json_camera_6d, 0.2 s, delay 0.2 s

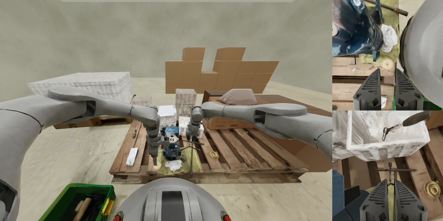R 212 254 808, 5 72 69, 97 11 -19, 23. L -73 346 653, 0 87 50, 4 50 -87, 55. Base. Camera 707, 0 -87 -50
{"right": {"position": [0.212, 0.254, 0.808], "rotation": [0.216, -0.688, 0.693, 0.975, 0.112, -0.193], "gripper": 0.023}, "left": {"position": [-0.073, 0.346, 0.653], "rotation": [0.999, -0.016, 0.038, 0.041, 0.497, -0.867], "gripper": 0.055}, "base": [0.000, 0.000, 0.000]}

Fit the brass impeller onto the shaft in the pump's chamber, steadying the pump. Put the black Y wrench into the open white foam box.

{"right": {"position": [0.211, 0.273, 0.812], "rotation": [0.214, -0.684, 0.697, 0.975, 0.107, -0.194], "gripper": 0.023}, "left": {"position": [-0.068, 0.357, 0.658], "rotation": [0.999, -0.018, 0.035, 0.040, 0.496, -0.868], "gripper": 0.056}, "base": [0.000, 0.000, 0.000]}
